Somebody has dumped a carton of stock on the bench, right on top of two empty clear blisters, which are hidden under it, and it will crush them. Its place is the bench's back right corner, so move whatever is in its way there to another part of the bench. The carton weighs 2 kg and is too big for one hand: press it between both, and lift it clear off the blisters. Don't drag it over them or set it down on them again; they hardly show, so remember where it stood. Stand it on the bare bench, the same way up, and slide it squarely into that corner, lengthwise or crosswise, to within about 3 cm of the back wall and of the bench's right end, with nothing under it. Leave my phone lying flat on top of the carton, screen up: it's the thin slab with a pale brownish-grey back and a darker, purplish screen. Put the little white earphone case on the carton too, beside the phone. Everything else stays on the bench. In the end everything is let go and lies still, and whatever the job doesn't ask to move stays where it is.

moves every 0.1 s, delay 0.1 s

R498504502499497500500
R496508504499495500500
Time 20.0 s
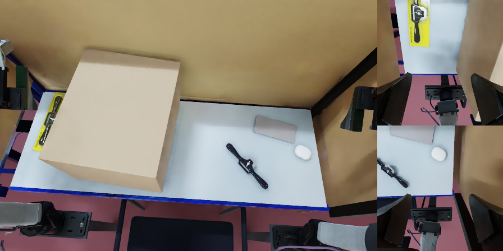C566 R613637313503588547600500493087 L393640324504590544600499494087

R492520509497488499500
R487529514497481498500
R483534520498475498500
R481535524500472499500
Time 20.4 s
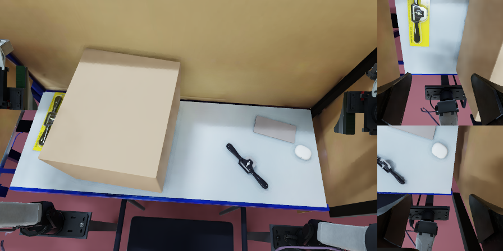C566 R611644314500591542600499503087 L393640324504590544600499494087

R480534526501471500500
R479535527501470500500
R479536528502469501500
R479536527502469502500
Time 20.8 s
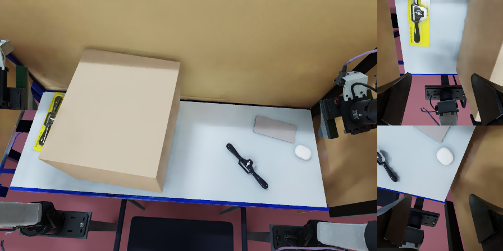C566 R607657319490593536596499528087 L393640324504590544600499494087

R479537526502469502500
R477537526503469502500
R476537525503469503500
R476537525503470504500
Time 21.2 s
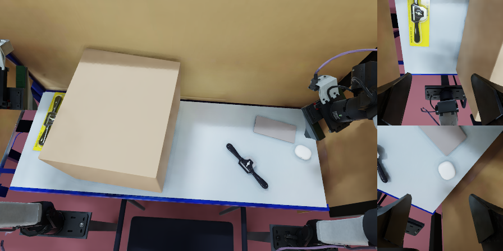C566 R602669325481593530585501553087 L393640324504590544600499494087

R477537524504470505500
R476538523504470505500
R475538522504470506500
R475538522504470506500
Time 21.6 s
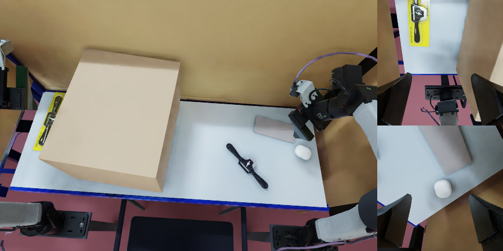C566 R597682331471593524568502574087 L393640324504590544600499494087

R475539521504470507500
R476537518504472507500
R479527513503478506500
R481523510503481506500
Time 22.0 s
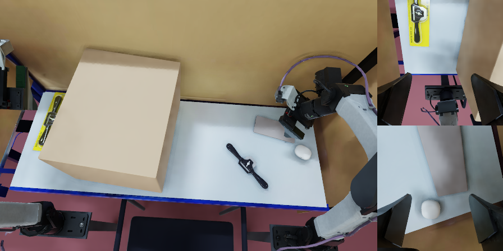C566 R593694337463591517547503588087 L393640324504590544600499494087

R483519507502484506500
R484519506502486506500
R485518505501488505500
R487515503501491505500
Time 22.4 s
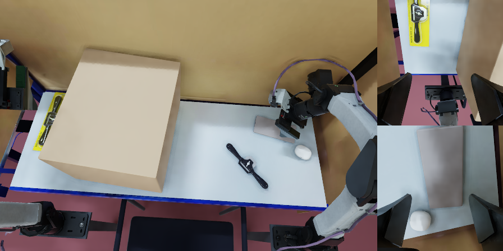C566 R591699340459590514535501594087 L393640324504590544600499494087

R488514500500493505500
R490513498499495505500
R490514497498496504500
R491513496498496504500
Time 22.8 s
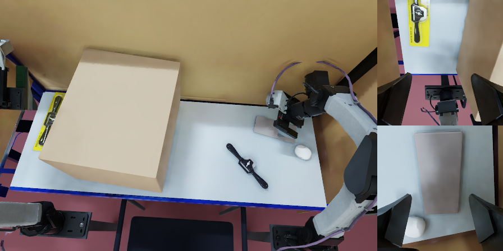C566 R590702342458590514531500595087 L393640324504590544600499494087

R491513495498497504500
R491512495498497504500
R491510496498497504500
R491508496497497504500
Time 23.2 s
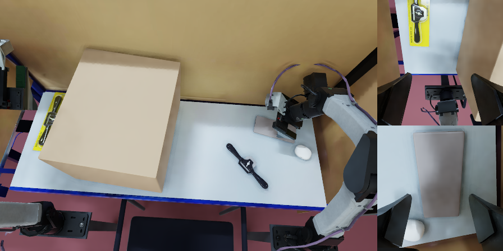C566 R590705342458590514531499595087 L393640324504590544600499494087

R491506495497497504500
R491505495497497504500
R491504495498497504500
R491504495498497504500
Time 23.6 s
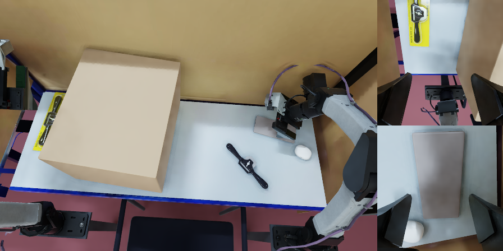C566 R590705342458590514530499595087 L393640324504590544600499494087

R491504495498497504500
R491504495497497504500
R491504495497498504500
R492504495497498503500
R493504495498498503500
R493503495498498503500
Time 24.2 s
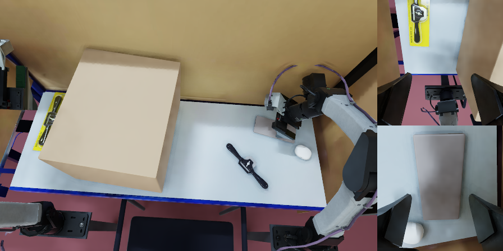C566 R589706342457589514530500596087 L393640324504590544600499494087

R494503495498498503500
R494503496498498503500
R494503496498499503500
R494503496498499502500
R494503496498499502500
R494503496498499502500
R495503496498499502500
R495503496498499502500
R496503496498499502500
R496503496498499502500
R496503496498499502500
R496503496498499502500
R496503496498499502500
R497503496
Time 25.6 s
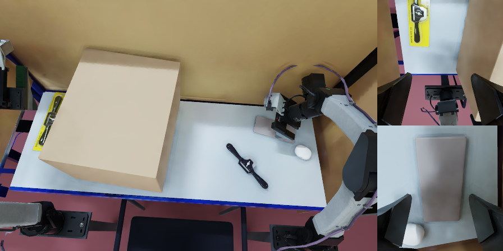C566 R588706342456589513529500596087 L393640324504590544600499494087

R498502497
R498501498
hold
hold
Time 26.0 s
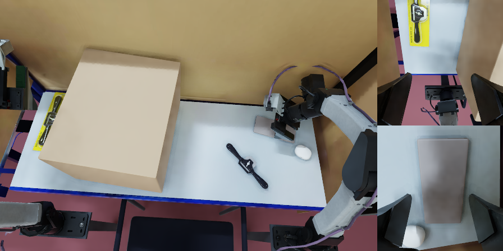C566 R587706341455588512529501596087 L393640324504590544600499494087

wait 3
R500503501
R500506502
R500508503
R499509504
R499508505
R499508506
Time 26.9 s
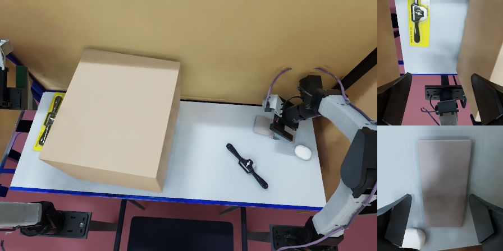C566 R587709341454588511528503596087 L393640324504590544600499494087

R500506505
R500507504
R500507503
R500509503
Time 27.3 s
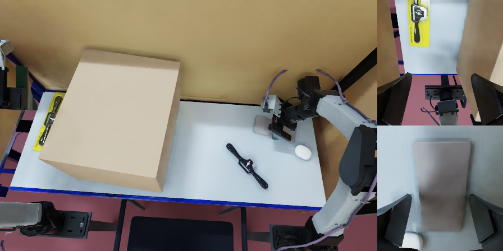C566 R587711342454588511528503596087 L393640324504590544600499494087

R500509503
R500509503
R500509503
R500509503
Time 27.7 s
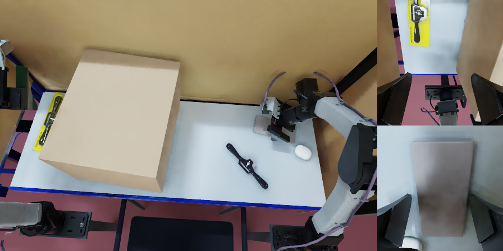C566 R587714342454588511528503596087 L393640324504590544600499494087

R500510502
R501513501
R501516499
R500500500500500500500
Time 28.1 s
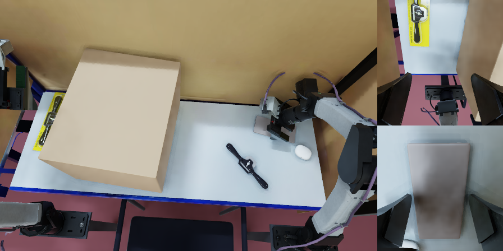C566 R587714343454588513528501596087 L393640324504590544600499494087

hold
R500500500
R501499500
R501498500
R501497500
R502496501
R502495501
R502495501
R502495501501500500463
R502495501501500500463
R502495501501500500476
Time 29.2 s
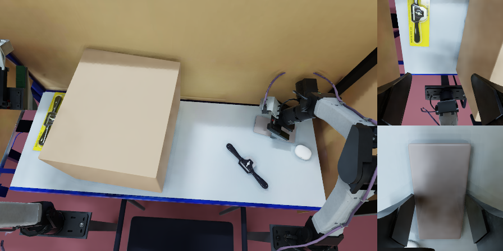C566 R587714343454588512528501596076 L393640324504590544600499494087

R502495501501500500475
R502495501501500500475
R502490501
R502485501
R508477502500502500490
R515470502
R529472504500504500490
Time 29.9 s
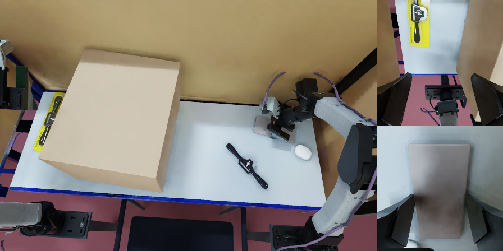C566 R587714342454588511527502596076 L393640324504590544600499494087

R539476508502506500490
R543481508502507500490
R532484506502505499490
R524488506501503500490
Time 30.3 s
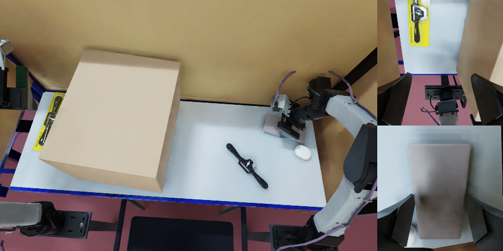C566 R596711343454588513532502595076 L393640324504590544600499494087

R520492505
R519494505501502500490
R521494505501503500490
R517492505501503500490
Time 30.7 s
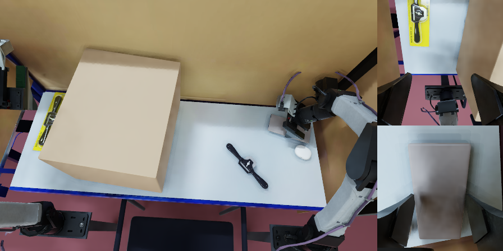C566 R601712343455588514533502594076 L393640324504590544600499494087

R512494505
R509495505
R508497506
R508497506
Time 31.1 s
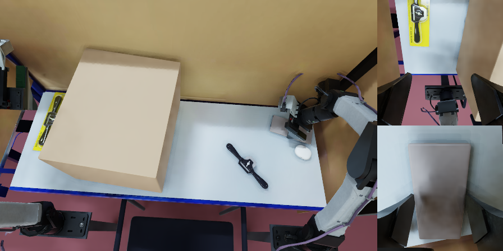C566 R603714343455588513534503594076 L393640324504590544600499494087

R508497506
R508498507502502500490
R508497507502502500490
R508497506502502499490
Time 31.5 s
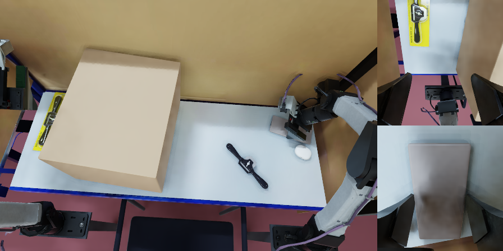C566 R603714343454588513534503594076 L393640324504590544600499494087

R508497506502502499490
R508497506502502499490
R509497506502502499490
R508497506502502499490
R508497506502502499490
R509497506502502499490
R508497506502502499490
R508497506502502499490
R509497506502502499490
R509497506502502499490
R508497506502502499490
R508497506502502499490
R508497506502502499490
R508497506502502499490
R509497506502502499490
R508497506
R507497505
R506497505
R506497505
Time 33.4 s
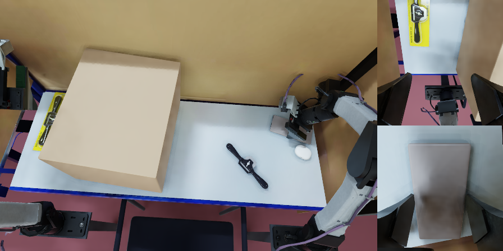C566 R603714343454588514534503594076 L393640324504590544600499494087

R506497505
R506497505
R506497505
R506497505
R505497505
R504497504501501499514
R502497503501500499512
R501497502501500499511
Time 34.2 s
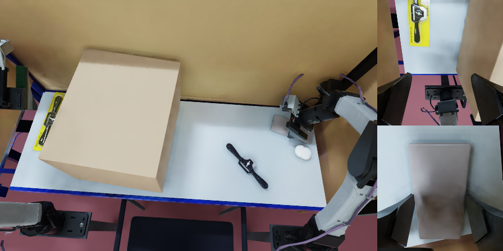C566 R604714344454588515535502594081 L393640324504590544600499494087

R501498501
R501498501
R501498501
R501493500
R501487500
R500472500
R499459497
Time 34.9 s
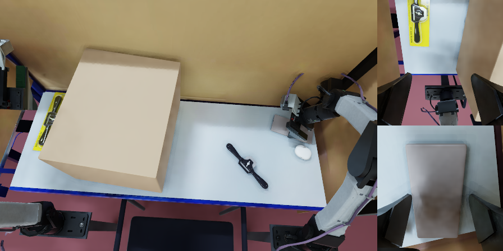C566 R605713345455588516535501594087 L393640324504590544600499494087

R487456488498504498500
R475458477496507496500
R476466475495507496500
R468480468493508496500
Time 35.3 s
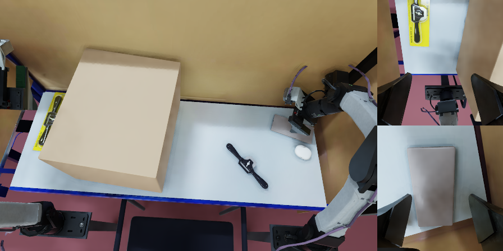C566 R603703346456588520538498593087 L393640324504590544600499494087

R466493464491511495500
R463498460490514493500
R471493474495512494500
R473489480498513493500
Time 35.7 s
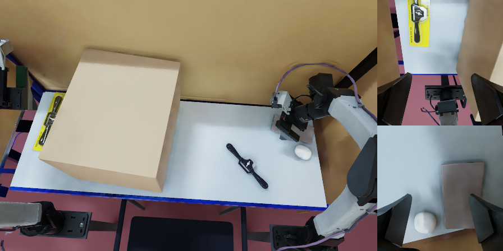C566 R590702337460591513543506590087 L393640324504590544600499494087

R473490481499515493500
R468492475498516492500
R472493479499513493500
R473492480500514493460
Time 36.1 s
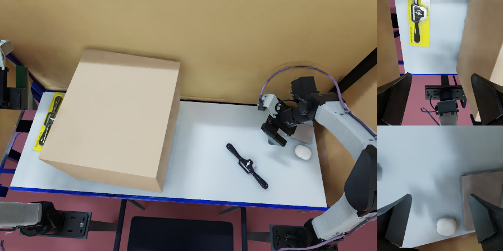C566 R580701332466593513551507586087 L393640324504590544600499494087

R474493480500516492460
R470493477499517492475
R474492481500514493500
R476492480500515493500
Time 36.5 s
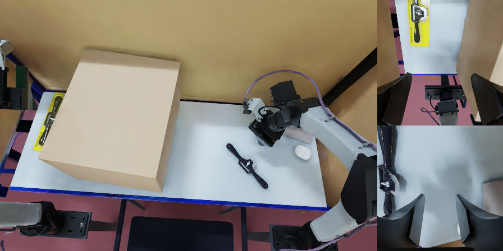C566 R569701326472595512559507581047 L393640324504590544600499494087

R476492479501516493500
R471491477500516492500
R475491479501513494500
R480492482501514494500
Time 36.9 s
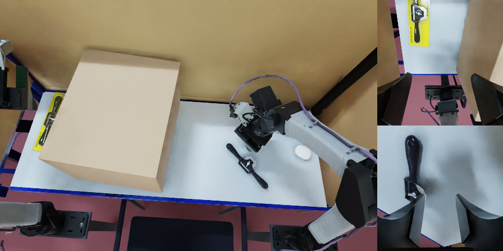C566 R559701321478597511566506575047 L393640324504590544600499494087

R485493487501514494500
R486494489501513494500
R485494489501510495500
R490497489500509494500
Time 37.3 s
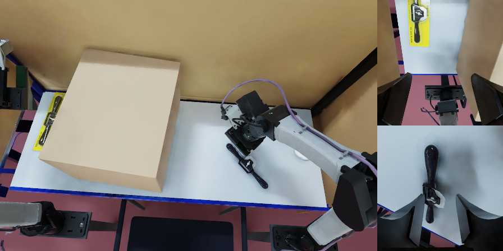C566 R552700318481597513573504569047 L393640324504590544600499494087

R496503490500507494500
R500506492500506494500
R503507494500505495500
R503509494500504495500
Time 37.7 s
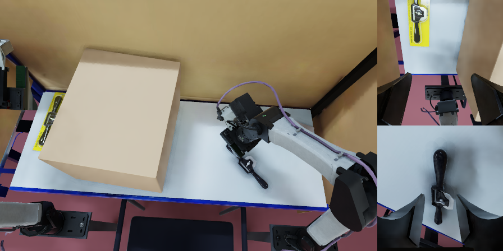C566 R549701316483598514576504565047 L393640324504590544600499494087

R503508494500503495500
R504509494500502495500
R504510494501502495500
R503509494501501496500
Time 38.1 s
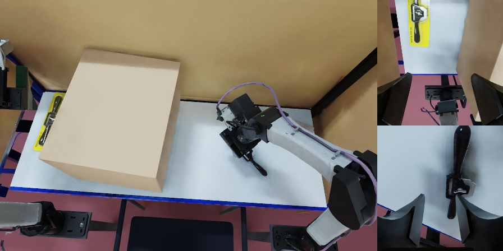C566 R549702316484598513577504564047 L393640324504590544600499494087

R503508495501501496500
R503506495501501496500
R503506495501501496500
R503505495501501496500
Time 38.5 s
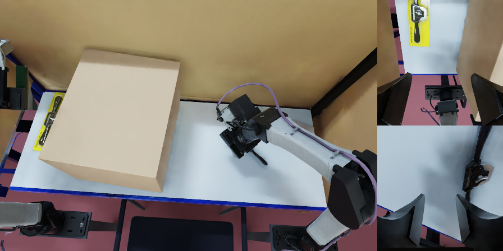C566 R549702316485598513577504564047 L393640324504590544600499494087

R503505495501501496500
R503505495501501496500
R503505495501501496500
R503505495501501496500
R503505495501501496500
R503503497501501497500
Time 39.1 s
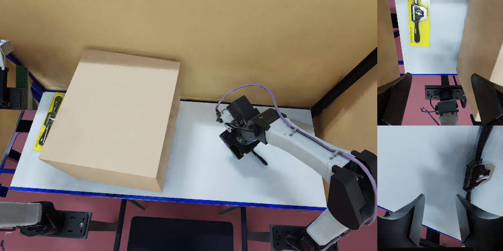C566 R549703315486598513577502564047 L393640324504590544600499494087

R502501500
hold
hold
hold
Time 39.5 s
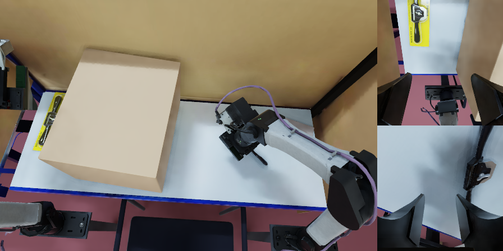C566 R550704315488598513577501564047 L393640324504590544600499494087

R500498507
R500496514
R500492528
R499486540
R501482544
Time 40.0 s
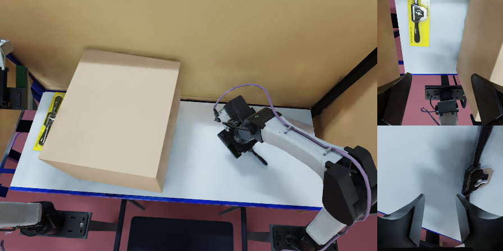C566 R548704319488598514578500563047 L393640324504590544600499494087

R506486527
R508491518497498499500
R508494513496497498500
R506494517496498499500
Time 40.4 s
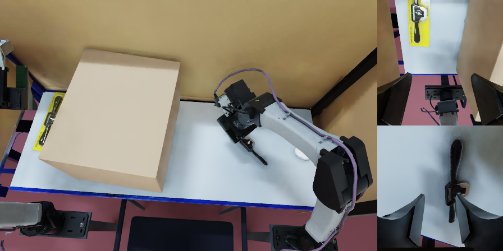C566 R548702330488598517579499562047 L393640324504590544600499494087

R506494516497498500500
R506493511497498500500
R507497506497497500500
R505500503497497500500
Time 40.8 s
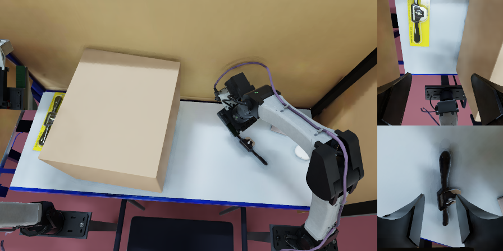C566 R548702335488598517579499561047 L393640324504590544600499494087

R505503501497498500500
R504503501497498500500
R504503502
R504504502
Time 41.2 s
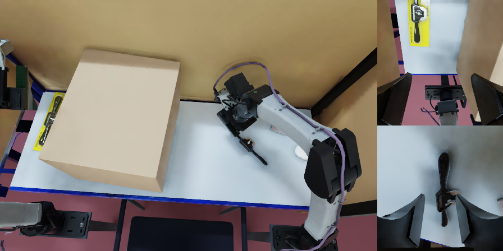C566 R549703335489598516579499562047 L393640324504590544600499494087

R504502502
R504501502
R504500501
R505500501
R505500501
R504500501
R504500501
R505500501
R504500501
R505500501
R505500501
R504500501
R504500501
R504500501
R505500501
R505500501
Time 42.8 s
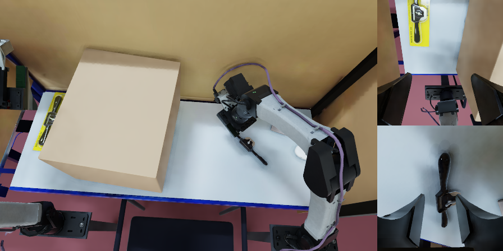C566 R549704335490598515578499562047 L393640324504590544600499494087

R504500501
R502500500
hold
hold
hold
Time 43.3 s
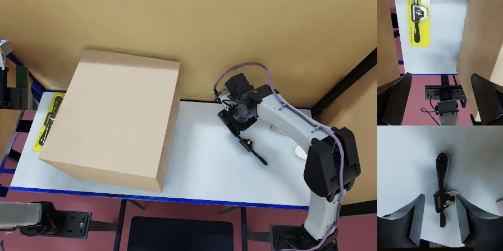C566 R549704335490598515578499562047 L393640324504590544600499494087

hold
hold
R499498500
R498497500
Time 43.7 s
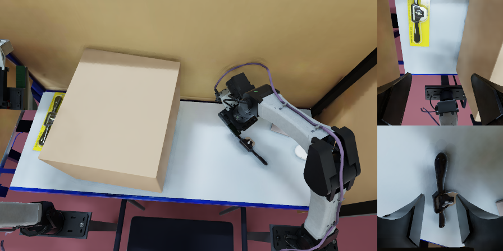C566 R550705336489598514578500563047 L393640324504590544600499494087

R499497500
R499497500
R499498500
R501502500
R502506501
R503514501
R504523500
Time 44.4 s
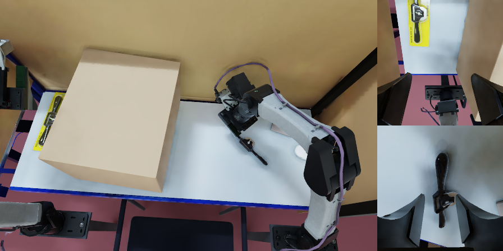C566 R550705336488598514577500563047 L393640324504590544600499494087

R504528498
R502529499
R500522501
R498515503
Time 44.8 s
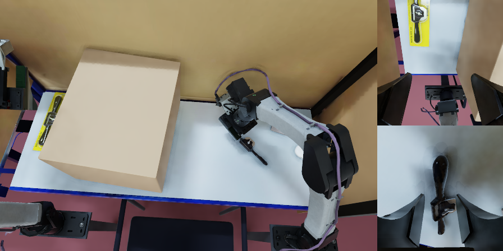C566 R552712334490599511577501563047 L393640324504590544600499494087

R498510503
R499507502
R500507500501500501460
R501506499501500500460
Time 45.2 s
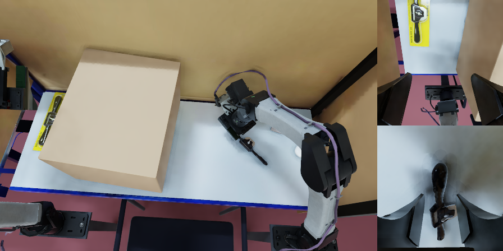C566 R551713336489599513577501563039 L393640324504590544600499494087

R501506498501500500471
R501506498500501500486
R501506498500501500486
R501506498500501500486
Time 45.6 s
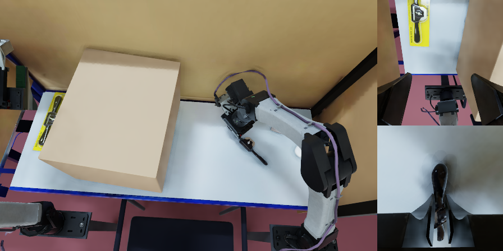C566 R551713336488598513577501564015 L393640324504590544600499494087

R501501498
R501497498
R502486497
R504474497500502500490
R516470492501507500490
R528466486501512500490
R539468480502517501490
R545474476502520500490
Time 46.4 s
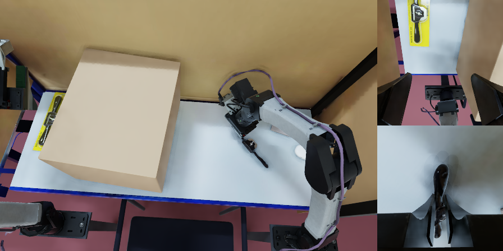C566 R555711334489599513580501560014 L393640324504590544600499494087

R543480477502520500490
R540484481504520500490
R539485484505520500490
R539485486506521500490
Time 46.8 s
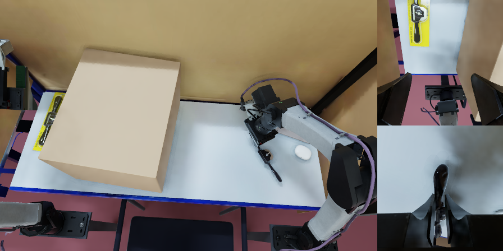C566 R570709324492599510590503544014 L393640324504590544600499494087

R539485488507521500490
R540486488507521500490
R540487487507520499490
R539491488506519498490
